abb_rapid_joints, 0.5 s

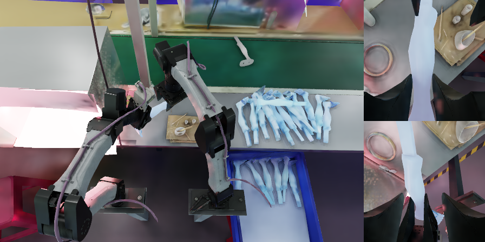R joints 29 116 124 -91 0 80, 324 22 199, 10 6 -99, -76 -64 -11, 54. L joints -9 61 45 -24 26 22, 287 92 154, 60 -54 -58, -67 -74 -1, 27. Camera -128 -36 885, 48 -1 -88, 2 -100 2
T_ROB_R: MoveAbsJ [29.2,115.8,124.0,-91.4,0.3,79.6], vmax, fine, tool0;
T_ROB_R: g_MoveTo 53.8;
T_ROB_L: MoveAbsJ [-9.1,61.2,45.0,-24.5,26.2,21.6], vmax, fine, tool0;
T_ROB_L: g_MoveTo 26.8;

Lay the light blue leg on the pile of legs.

T_ROB_R: MoveAbsJ [29.2,115.4,125.9,-91.7,1.5,80.3], vmax, fine, tool0;
T_ROB_R: g_MoveTo 54.5;
T_ROB_L: MoveAbsJ [-9.2,62.1,45.7,-23.4,28.9,21.6], vmax, fine, tool0;
T_ROB_L: g_MoveTo 0.0;
